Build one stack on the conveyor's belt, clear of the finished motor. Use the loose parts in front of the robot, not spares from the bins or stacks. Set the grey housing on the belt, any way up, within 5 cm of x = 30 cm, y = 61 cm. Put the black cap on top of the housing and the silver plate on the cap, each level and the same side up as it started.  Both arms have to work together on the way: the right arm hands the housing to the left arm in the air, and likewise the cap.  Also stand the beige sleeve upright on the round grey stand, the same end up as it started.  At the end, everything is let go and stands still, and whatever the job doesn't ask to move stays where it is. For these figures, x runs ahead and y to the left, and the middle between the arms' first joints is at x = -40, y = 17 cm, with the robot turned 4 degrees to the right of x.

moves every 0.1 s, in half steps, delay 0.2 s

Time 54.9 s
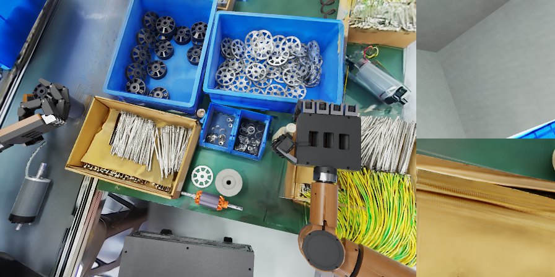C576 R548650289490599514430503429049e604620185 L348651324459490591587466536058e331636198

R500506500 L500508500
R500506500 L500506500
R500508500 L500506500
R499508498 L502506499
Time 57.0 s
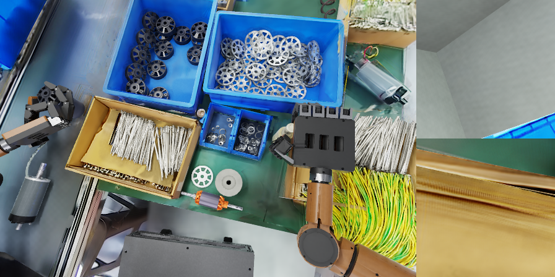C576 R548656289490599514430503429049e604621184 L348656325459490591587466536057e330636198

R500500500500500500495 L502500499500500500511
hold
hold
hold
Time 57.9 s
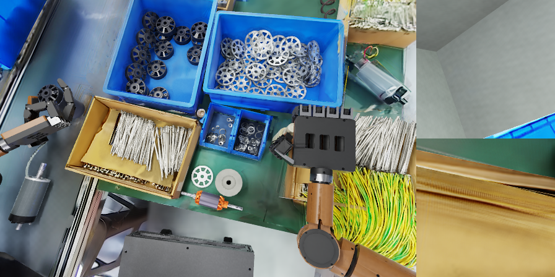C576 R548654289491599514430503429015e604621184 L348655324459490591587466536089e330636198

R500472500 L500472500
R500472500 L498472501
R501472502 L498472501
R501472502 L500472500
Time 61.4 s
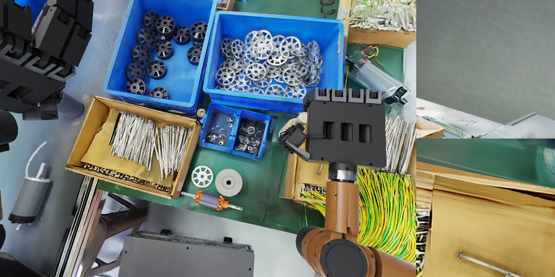C576 R548632289490599514430503429015e605617189 L429570317491524597553419525089e356620218

L605586462456512496500e510494497
L613602448451512499500e510494497
L615614435450510502500e510492497
L611624421448508503500e508492498
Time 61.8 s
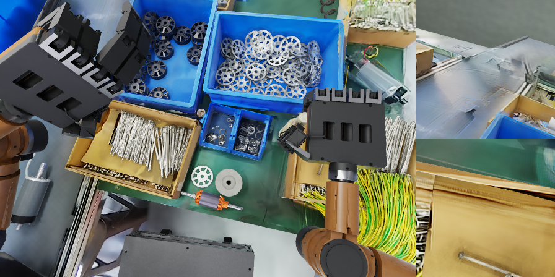C576 R548632289490599514430503429015e605617189 L449588310500553585553428545089e358619217

L603634410447506505500e509490499
L586640406450502510500e507490500
L569640404454498513500e505490501
L550636411461494513500e504490502
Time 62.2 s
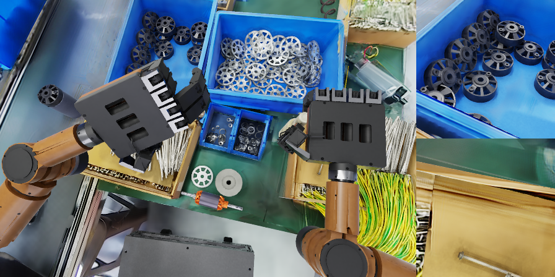C576 R548632289490599514430503429015e605617189 L472616293502583556557453567089e360617217

L531632419468490512500e502490503
L515622431472488512500e501490506
L500610444479488512500e501490506
L489594462487486510500e501490506
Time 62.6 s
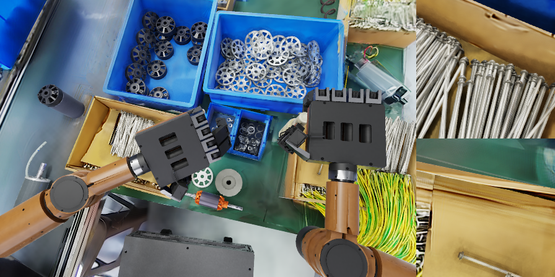C576 R548632289490599514430503429015e605617189 L481645275492595529555480581089e360615217

L484576477492486507500e500490507
L483558487496490505500e501492506
L485546490498492504500e501492506
L487532498501492502500e502494503
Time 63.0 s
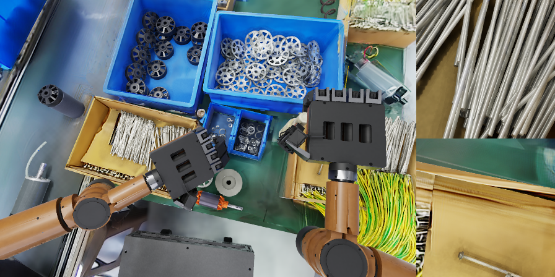C576 R548632289490599514430503429015e605617189 L479664267484597517547492588089e360613218

L494516497e501496502
L496506500e500498500
hold
hold
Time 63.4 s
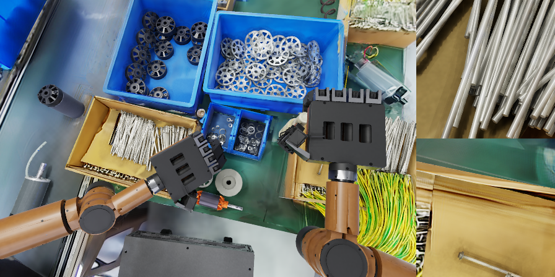C576 R548632289490599514430503429015e605617189 L477670266482597516543493590089e360612219

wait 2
L495502491500500500491
L491506480500500500491
L488508475
L489508477
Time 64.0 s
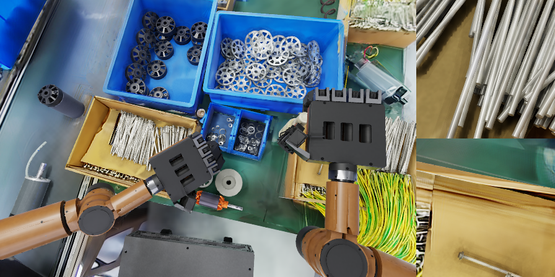C576 R548632289490599514430503429015e605617189 L476670265482597517543492590080e359613219

L491516480
L492522486
L493524488
L494522490
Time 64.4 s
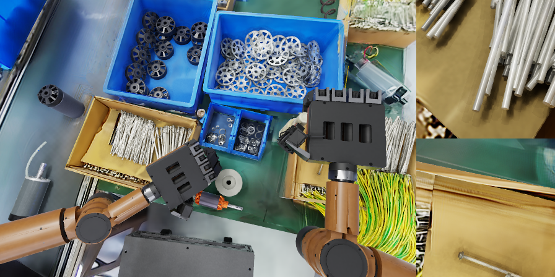C576 R548632289490599514430503429015e605617189 L474673261483597516543493590080e357616217

L497522495
L499522498
L498520501
L498518501
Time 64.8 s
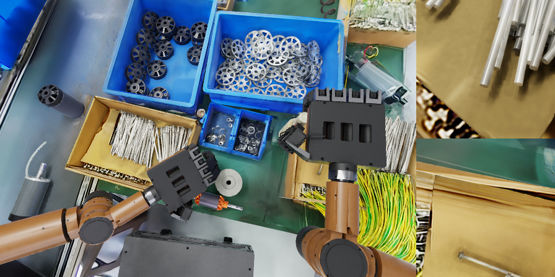C576 R548632289490599514430503429015e605617189 L473678259483597516543493590080e356616216

L500516500
L500514500
L500510500
L500500500
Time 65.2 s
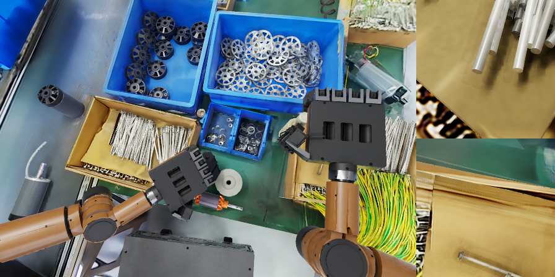C576 R548632289490599514430503429014e605617189 L473681259482597516543493590080e358615217

hold
L500492500
L502490499
hold
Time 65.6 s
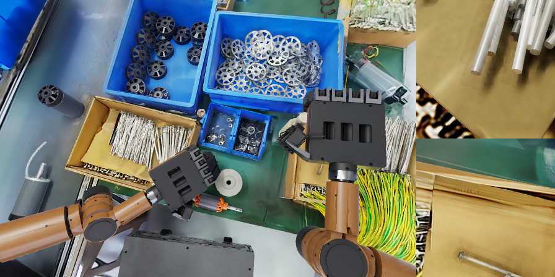C576 R548632289490599514430503429014e605617189 L473681259482597516543493590080e358615217

hold
hold
L498506501
L497510499
L498506501
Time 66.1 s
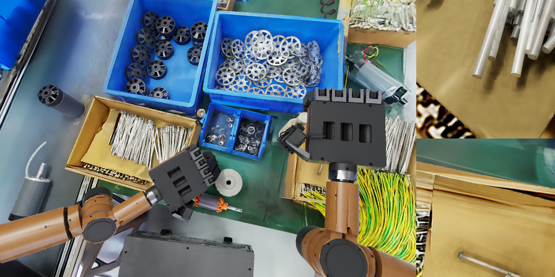C576 R548632289490599514430503429014e605617189 L473681259482597516543493590080e358615217

L500504500
L500506500
L500506500
hold
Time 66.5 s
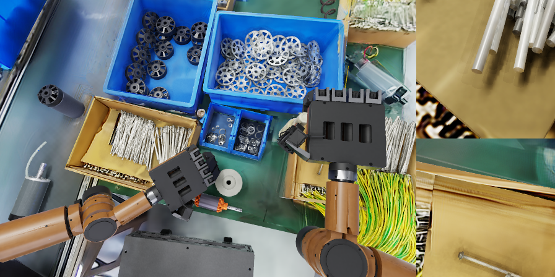C576 R548632289490599514430503429014e605617189 L473682259482597516543493590080e358615217

L504502502
L506500506500504500500
L505498509
L502498508
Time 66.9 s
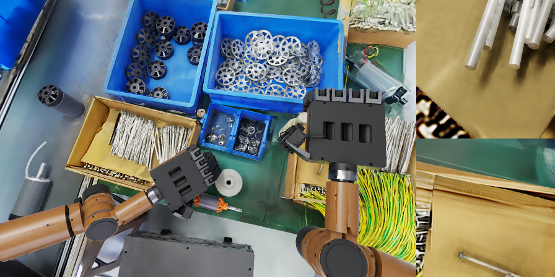C576 R548632289490599514430503429014e605617189 L473683259483597516544493590080e359614218

L505500504500502500500
L505500504
L502500508501504502500
L503500505
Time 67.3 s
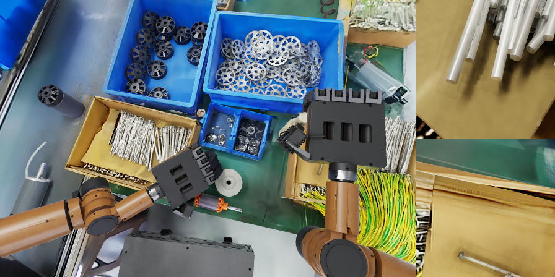C576 R548632289490599514430503429014e605617189 L474683260483597516545493589080e360612219

L503498505
L504500502500502500500
L502500503
L501498506502502499500
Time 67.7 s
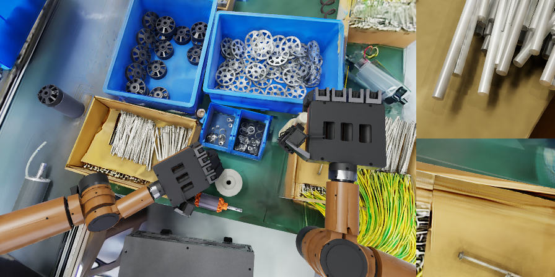C576 R548632289490599514430503429014e605617189 L475683261483597516547494588080e361609221

L503500505500504500500
L503500505
L503498505
hold
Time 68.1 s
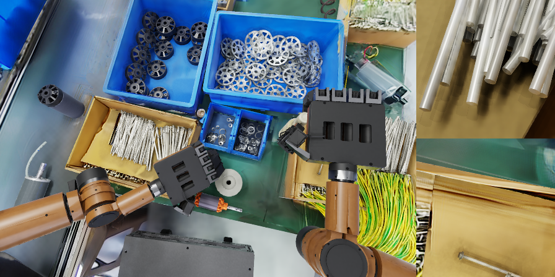C576 R548632289490599514430503429014e605617189 L475683262483597516548494587080e362607223

L501502502
hold
L498502501
L498504501
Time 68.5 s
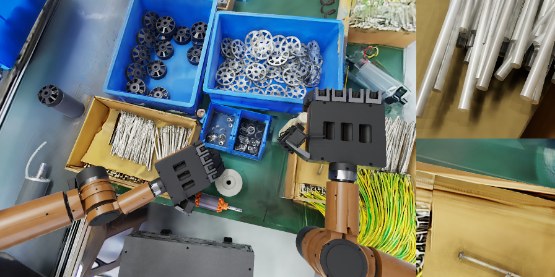C576 R548632289490599514430503429014e605617189 L476683263483597516549494587080e363606223

hold
L500504500
L500500500
L500500500
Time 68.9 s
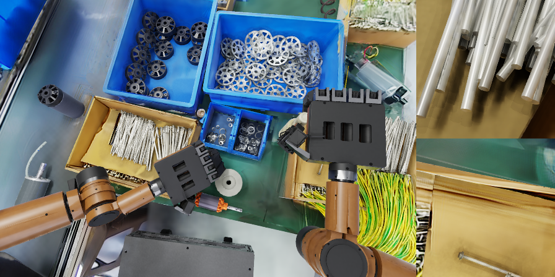C576 R548632289490599514430503429014e605617189 L476682262483597517549493587080e363606223

hold
hold
hold
hold
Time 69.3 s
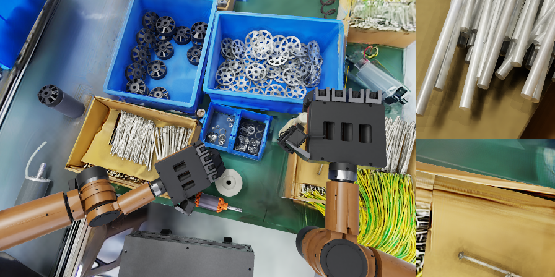C576 R548632289490599514430503429014e605617189 L476683262483597517549494587080e363606223

L500498500
L499496503
L499500503
L500502500
L500502500
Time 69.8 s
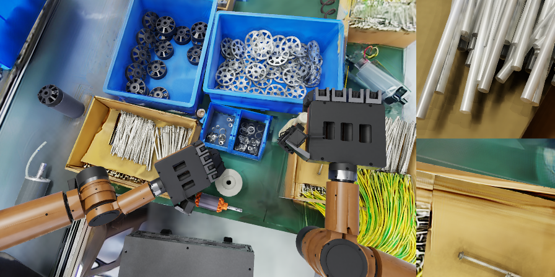C576 R548632289490599514430503429014e605617189 L476682263483597517549494587080e363606223

L500504500
hold
hold
hold
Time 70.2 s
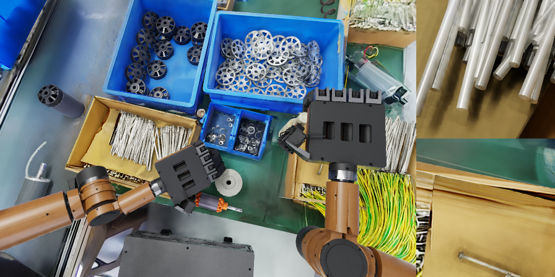C576 R548632289490599514430503429014e605617189 L476683263483597516549494587080e363606223

hold
hold
L498500501502502499480
L498500501502502499480
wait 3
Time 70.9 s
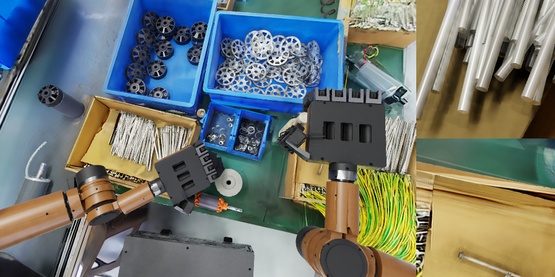C576 R548632289490599514430503429014e605617189 L476683263484597517549493587060e363606223

hold
hold
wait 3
L500496500
L500492500
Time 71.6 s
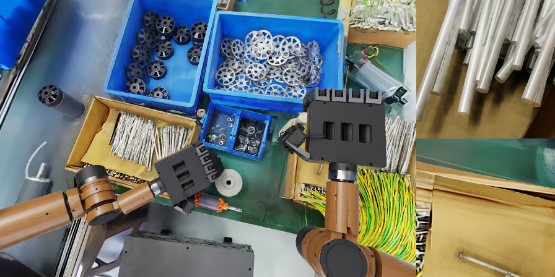C576 R548632289490599514430503429014e605617189 L476683263484597517549493587061e363606223

L500484500
L500476500
L500480500
L502482503
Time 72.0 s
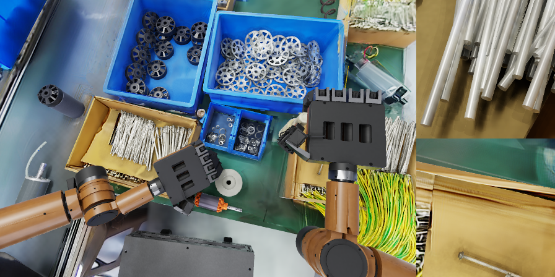C576 R548632289490599514430503429014e605617189 L476681263484597518550492586060e362606224

L504476507
L505474509
L505476509
L507476512
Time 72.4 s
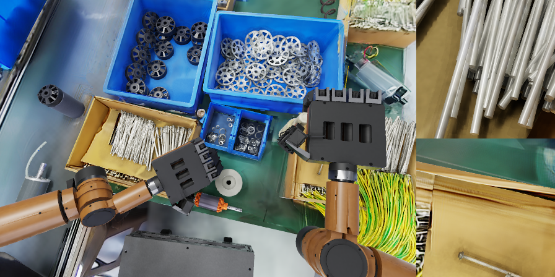C576 R548632289490599514430503429014e605617189 L476676264484597518550493587060e360606224

L508476514
L507476517
L506476515
L507480512
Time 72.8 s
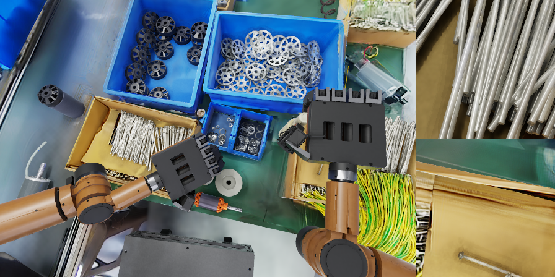C576 R548632289490599514430503429014e605617189 L478671266484597517550493587060e360605226

L506480510
L506476510
L506474510
L506474510
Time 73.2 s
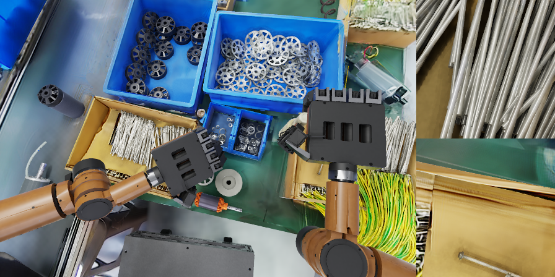C576 R548632289490599514430503429014e605617189 L479666269484597518550493587060e360604227

L503484505
L501484502
L500476500
L501472497
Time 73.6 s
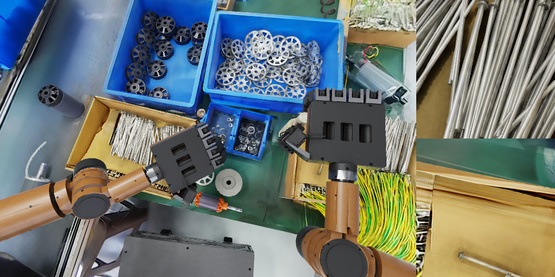C576 R548632289490599514430503429014e605617189 L479662271484597518550492587060e361603227

L502476496
L502488499
hold
hold
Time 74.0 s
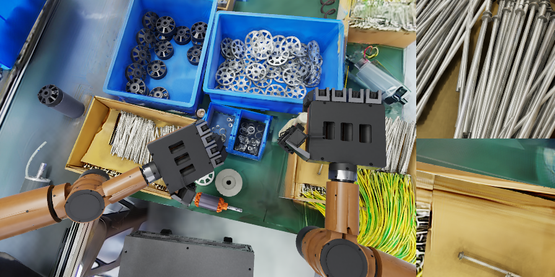C576 R548632289490599514430503429014e605617189 L480657271484597517549493587060e360601229

hold
L494504490500500500521
L489508481501498502521
L487510478501498502506
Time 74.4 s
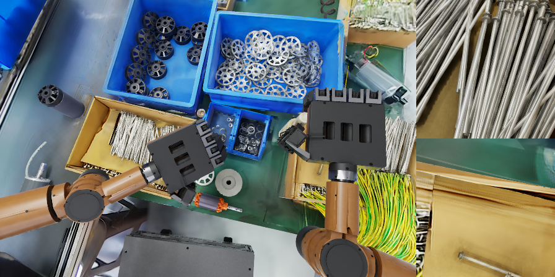C576 R548632289490599514430503429014e605617189 L479657270484597517549493587067e360601229

L488510475
L492508486
L495512491
L494520490
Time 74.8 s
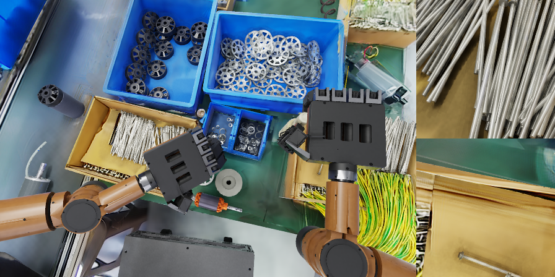C576 R548632289490599514430503429014e605617189 L477659266483597518549492587081e358601230

L490524487
L490524487
L496516493
L498518497
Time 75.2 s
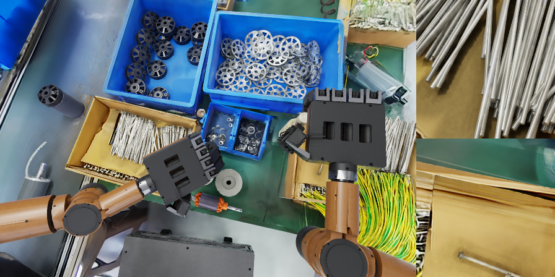C576 R548632289490599514430503429014e605617189 L475663264483597518549493587081e356604228

L497524495501498502500
L495526496
L499526494
L498518497
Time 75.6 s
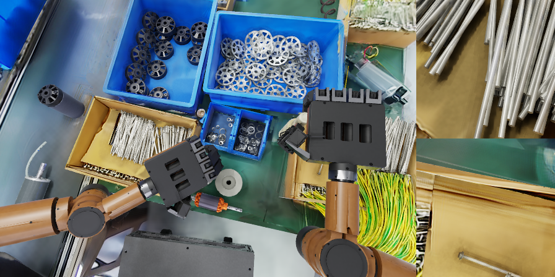C576 R548632289490599514430503429014e605617189 L475667262482597518548492587081e356606226

L497518499
L499522498
L500522500
L500520500
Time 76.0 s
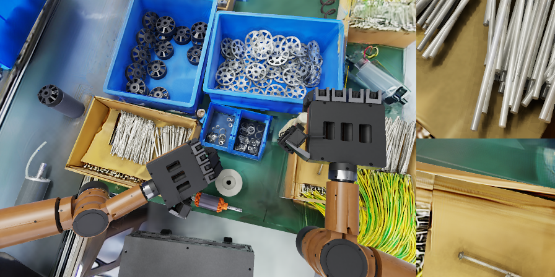C576 R548632289490599514430503429014e605617189 L474672262482597518548493587081e357607225

L498520501501498502500
L498512501
L501510497
L500514500
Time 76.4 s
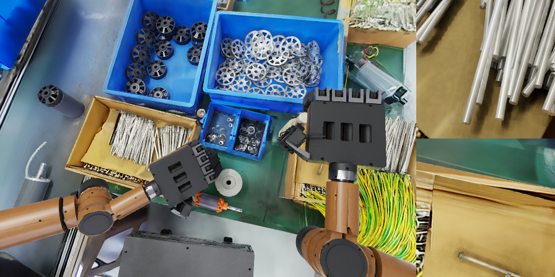C576 R548632289490599514430503429014e605617189 L474676262482597518547493588081e358608224

L500514500
L500510500
L500510500
L500510500
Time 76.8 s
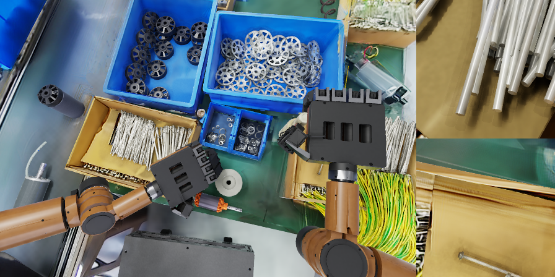C576 R548632289490599514430503429014e605617189 L474679261482597518547493588081e360608223

L500508500
L500508500
L501508502
L501506502
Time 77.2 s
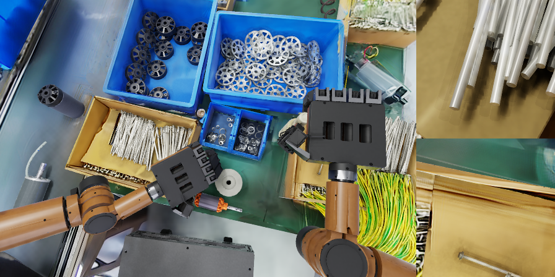C576 R548632289490599514430503429014e605617189 L474680261481597518547493588081e360608223

L500504500
L500504500
L500504500
L500504500
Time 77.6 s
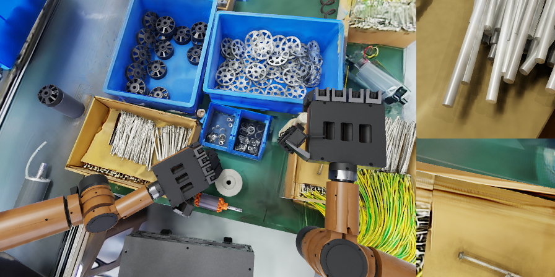C576 R548632289490599514430503429014e605617189 L474682262481597518547493588081e361607223

L500504500
L500504500
L500504500
L500504500
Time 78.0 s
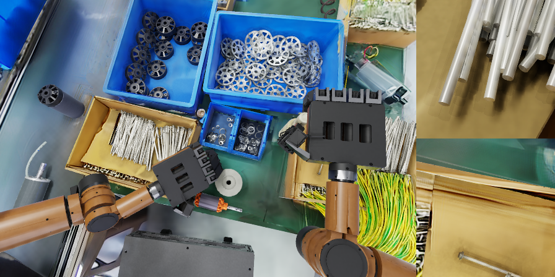C576 R548632289490599514430503429014e605617189 L474683262481597518547493588081e362607223

hold
L500504500
L501504497
L499504498
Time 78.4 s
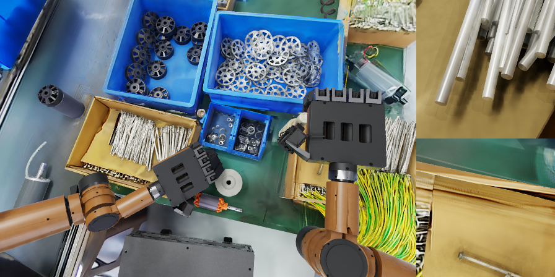C576 R548632289490599514430503429014e605617189 L474683262482597518547493588080e362607223

L500504500
L500500500
L500500500
hold
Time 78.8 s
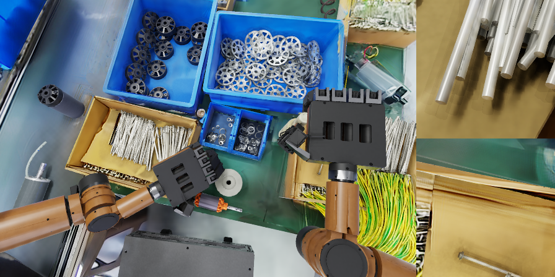C576 R548632289490599514430503429014e605617189 L474683262481597518547493588080e362607223

hold
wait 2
L500502500
L499504498503500501500
hold
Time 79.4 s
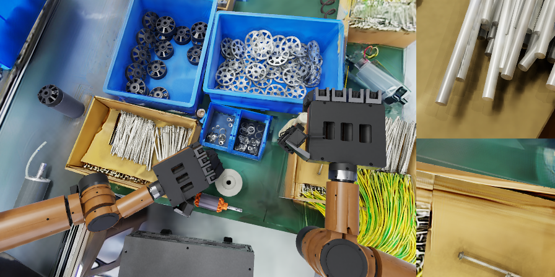C576 R548632289490599514430503429014e605617189 L474683262481597518547493588080e362607223

L501504497
hold
hold
L500500500
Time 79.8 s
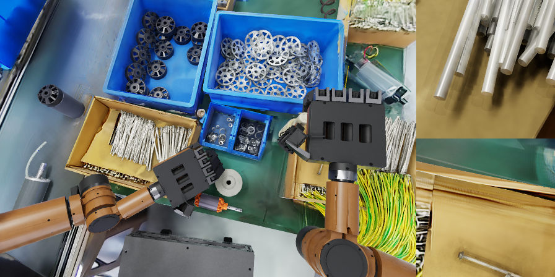C576 R548632289490599514430503429014e605617189 L474683262481596519547492588080e362607222

hold
hold
hold
hold
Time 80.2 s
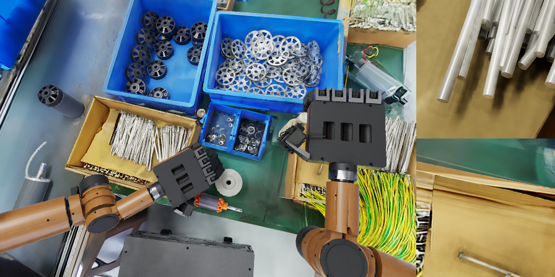C576 R548632289490599514430503429014e605617189 L474683262481596519547492588080e362607222

L500502500
L500504500
L499504498
hold
L500502500
hold
